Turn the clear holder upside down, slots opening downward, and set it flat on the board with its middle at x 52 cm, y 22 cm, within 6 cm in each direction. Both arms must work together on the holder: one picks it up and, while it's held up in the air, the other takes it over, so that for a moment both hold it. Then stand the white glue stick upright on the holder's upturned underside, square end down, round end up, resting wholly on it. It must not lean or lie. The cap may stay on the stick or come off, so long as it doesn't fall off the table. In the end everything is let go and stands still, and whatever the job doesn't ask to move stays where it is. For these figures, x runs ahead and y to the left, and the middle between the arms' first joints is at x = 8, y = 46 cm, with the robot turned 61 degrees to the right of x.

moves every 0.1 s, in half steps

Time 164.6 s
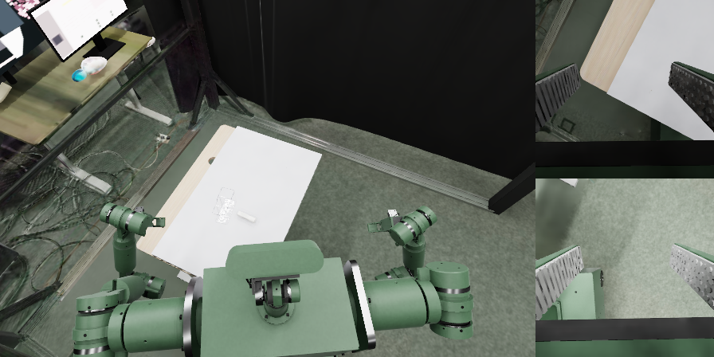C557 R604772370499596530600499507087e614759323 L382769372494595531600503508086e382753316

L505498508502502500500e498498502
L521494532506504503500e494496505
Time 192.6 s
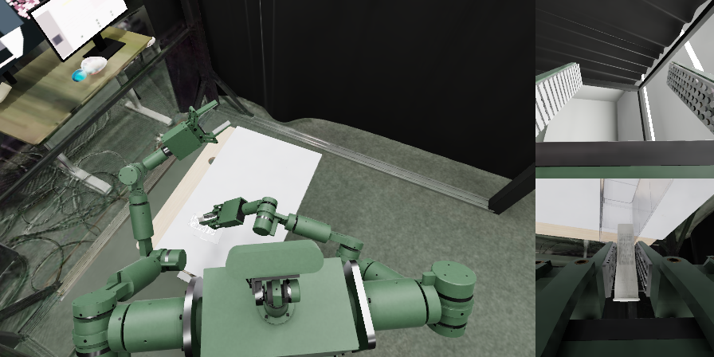C557 R429776381424564512484500401021e563735339 L461679436582473551463408510084e400744330

R500504500
R500504500
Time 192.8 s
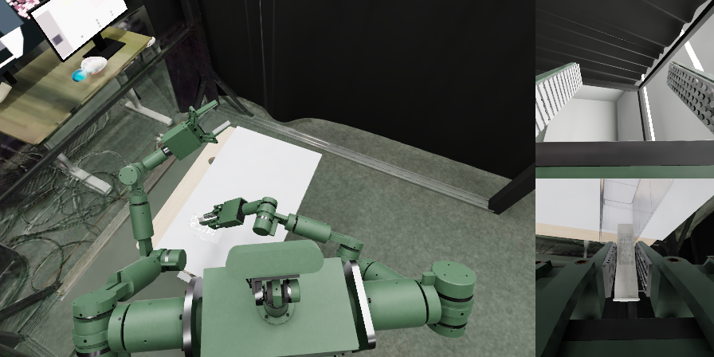C557 R429776382424564512484500401021e563735339 L461679436582473551463408510084e400744330

R500506498e507494513
R500506498e509492515
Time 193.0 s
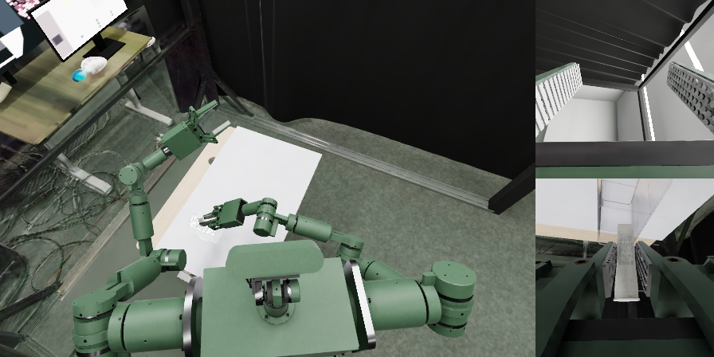C557 R429777381424564512484500401021e564735340 L461679436582473551463408510084e400744330

R502504502
R500504502
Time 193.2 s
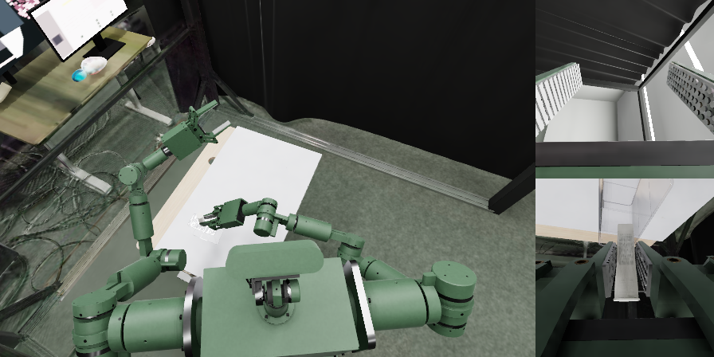C557 R429777381424564512484500401021e564735341 L461679436582473551463408510084e400744330

R500504500
R500504500
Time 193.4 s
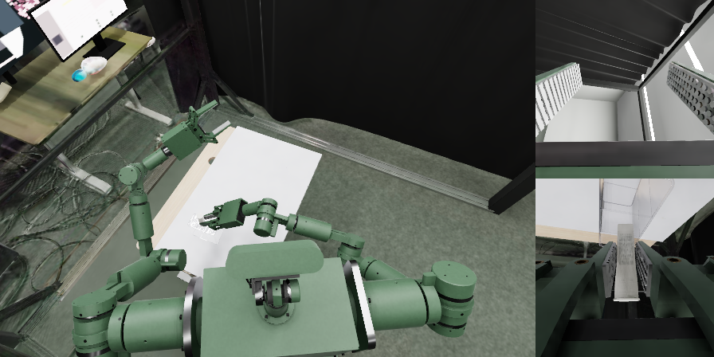C557 R429778381424564512484500401021e564735341 L461679436582473551463408510084e400744330

R500506500
R500506500
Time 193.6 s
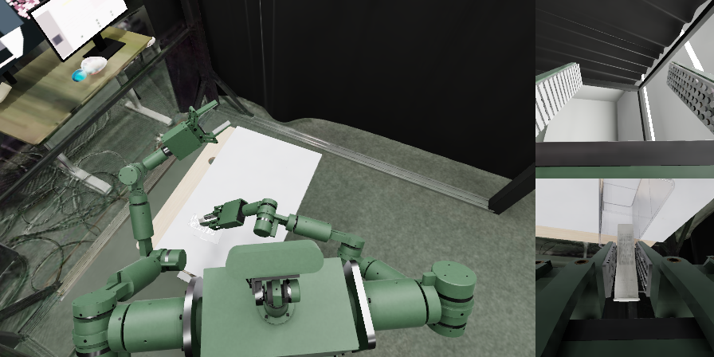C557 R429778381424564512484500401021e564735341 L461679436582473551463408510084e400744330

R500504500e505494510
R500504500e507492513
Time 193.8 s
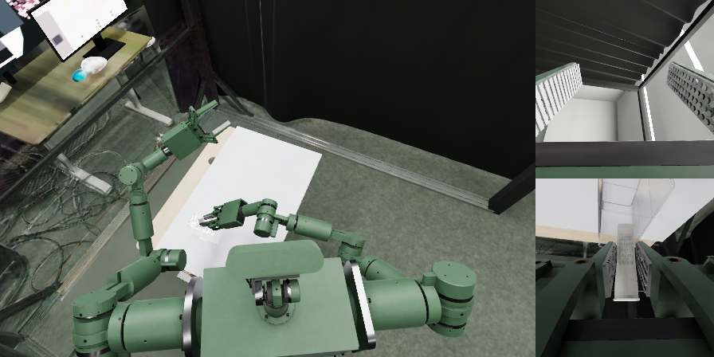C557 R429778381424564512484500401021e564734342 L461679436582473551463408510084e400744330

R500500500
hold
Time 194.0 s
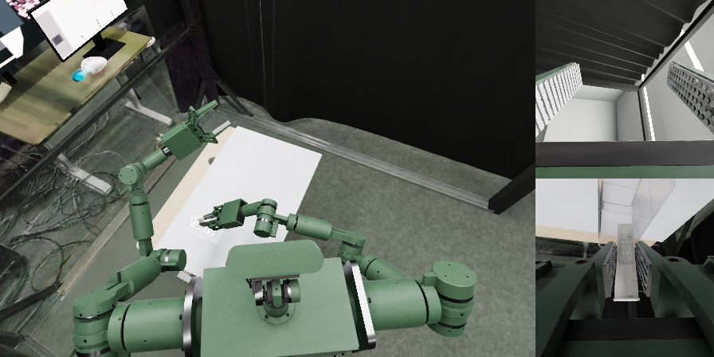C557 R429778381424564512484500401021e565734342 L461679436582473551463408510084e400744330

hold
hold
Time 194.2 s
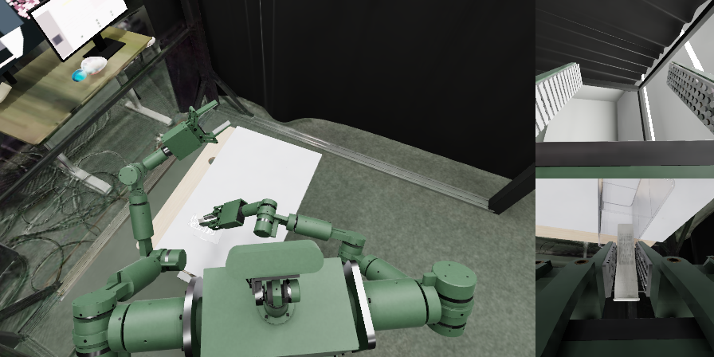C557 R429778381424564512484500401021e565734342 L461679436582473551463408510084e400744330

R500502500500500500535
R500502500500500500535
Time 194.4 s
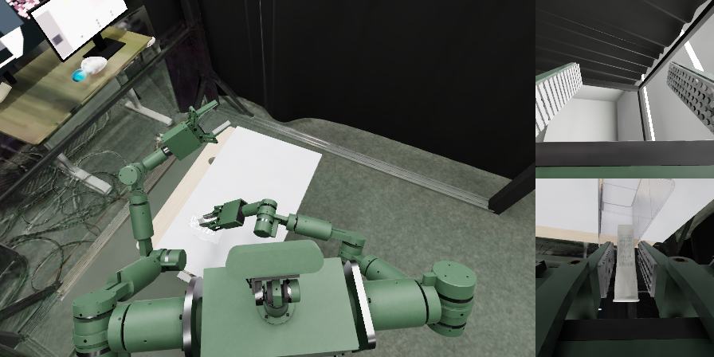C557 R429778381424564512484500401036e565734342 L461679436582473551463408510084e400744330

R500500500500500500529
R500500500500500500510
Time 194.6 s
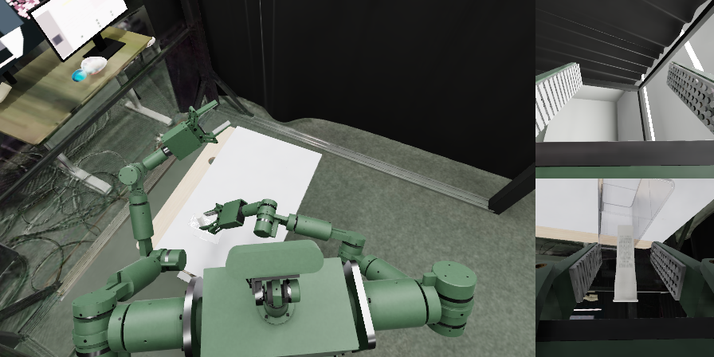C557 R429778381424564512484500401054e565734342 L461679436582473551463408510084e400744330

hold
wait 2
R516486499
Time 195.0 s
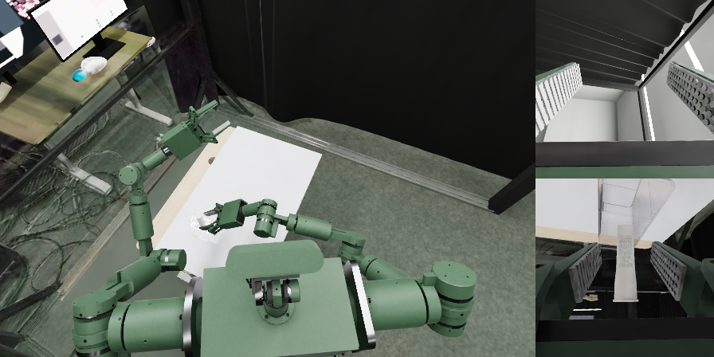C557 R430778381424564512484500401054e565734342 L461679436582473551463408510084e400744330

R530474497
R553456493
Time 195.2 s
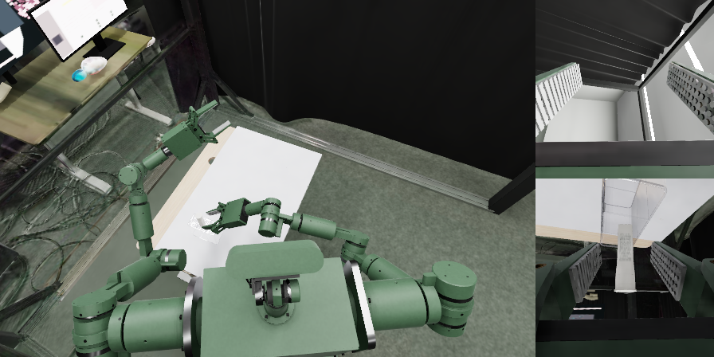C557 R434774380424564512484500401054e569735344 L461679436582473551463408510084e400744330

R571440490
R569442492
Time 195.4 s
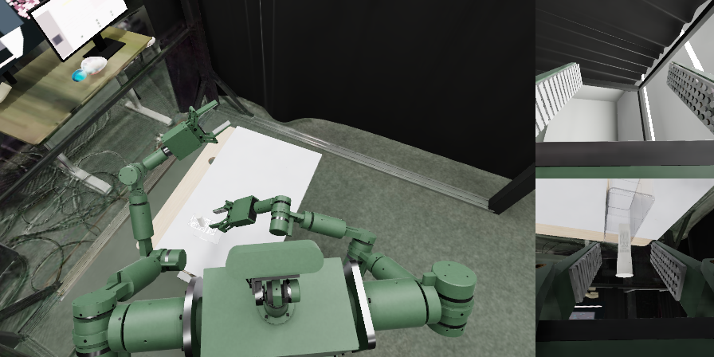C557 R442767379424564512484500401054e576737346 L461679436582473551463408510084e400744330

R561448493
R532472497
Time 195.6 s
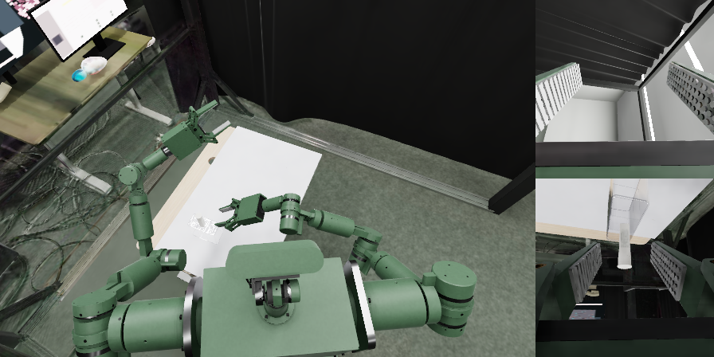C557 R448763378424564512484500401054e580737347 L461679436582473551463408510084e400744330

R506494501
hold
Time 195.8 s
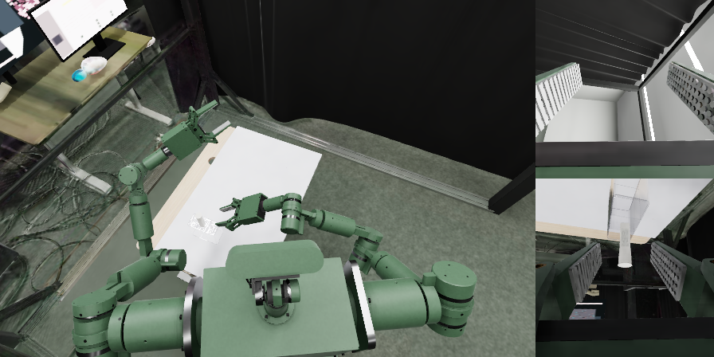C557 R448762378424564512484500401054e580737347 L461679436582473551463408510084e400744330

hold
hold
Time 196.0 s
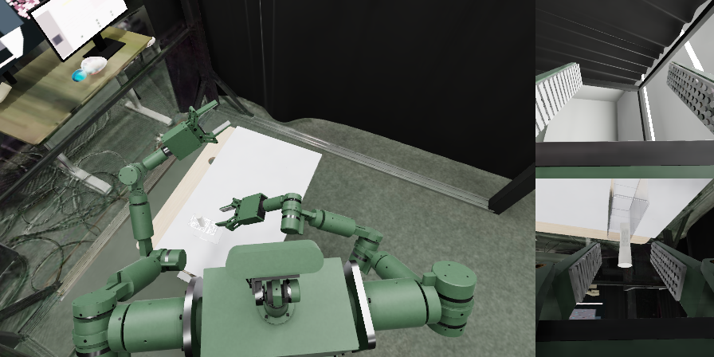C557 R448762378424564512484500401054e580737347 L461679436582473551463408510084e400744330

hold
hold
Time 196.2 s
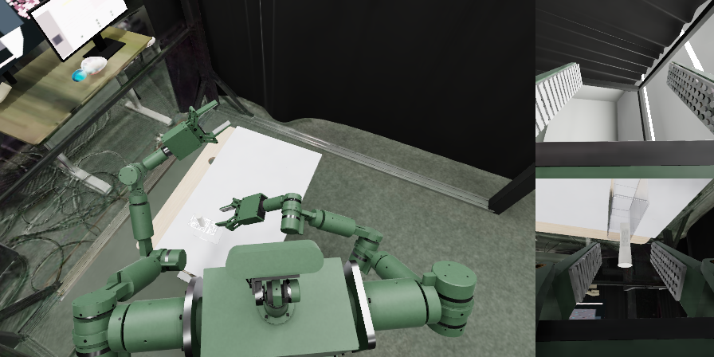C557 R448762378424564512484500401054e580737347 L461679436582473551463408510084e400744330

hold
hold
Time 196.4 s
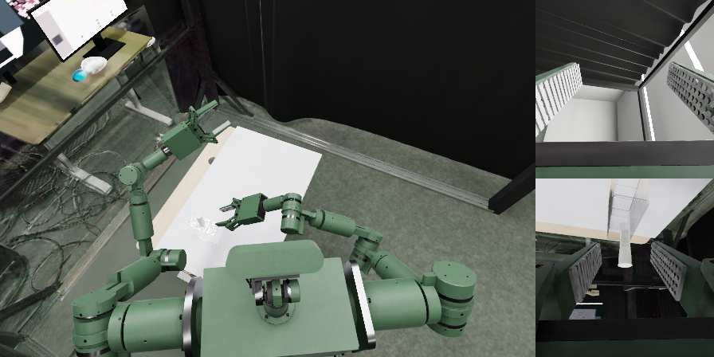C557 R448762378424564512484500401054e580737347 L461679436582473551463408510084e400744330

hold
hold
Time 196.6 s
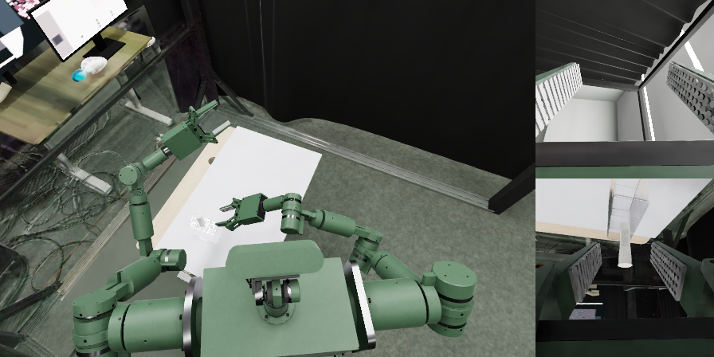C557 R448762378424564512484500401054e580737347 L461679436582473551463408510084e400744330

hold
hold
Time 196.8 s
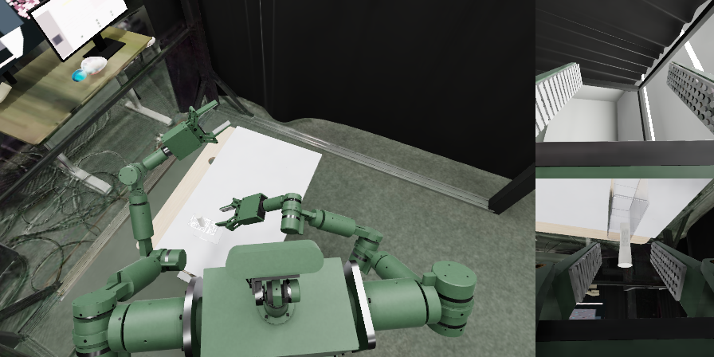C557 R448762378424564512484500401054e580737347 L461679436582473551463408510084e400744330

done
